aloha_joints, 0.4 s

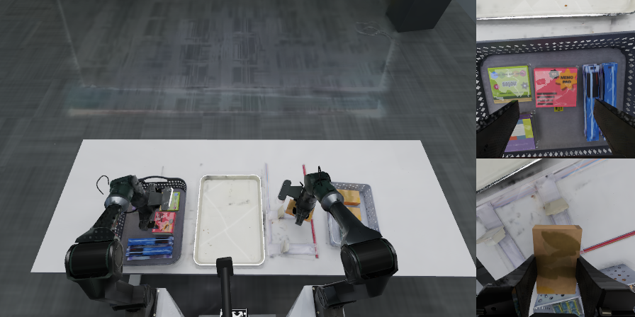R joints 13 90 -59 0 60 -56, 277 -239 116, 3 1 -100, 91 -42 2, 46. L joints 5 91 -55 -14 61 102, 271 275 115, -1 -15 -99, -100 4 1, 89. Camera -84 -18 1031, 54 0 -84, -1 -100 -1
[0.089, 1.585, -0.965, -0.243, 1.060, 1.783, 0.92, 0.220, 1.563, -1.022, 0.009, 1.056, -0.975, 0.47]

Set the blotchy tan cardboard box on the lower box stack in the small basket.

[0.089, 1.585, -0.965, -0.243, 1.060, 1.783, 0.92, -0.046, 1.577, -1.019, 0.026, 1.050, -1.362, 0.41]
